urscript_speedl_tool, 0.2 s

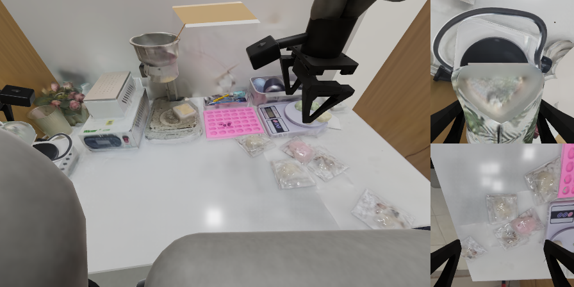R 158 185 285, 0 100 0, -4 0 100, 89. L -484 279 284, 0 100 1, 38 1 -92, 71. Base. Camera 427, 0 72 69, 100 0 0

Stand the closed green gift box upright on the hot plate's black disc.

speedl(in_tool([0.000, 0.000, 0.000, 0.00, 0.00, 0.00]), a=5) # right
rq_move(4) # right
speedl(in_tool([-0.049, -0.038, 0.160, -0.12, -0.01, 0.23]), a=5) # left
rq_move(58) # left
set_base([0.000, 0.000, 0.00])
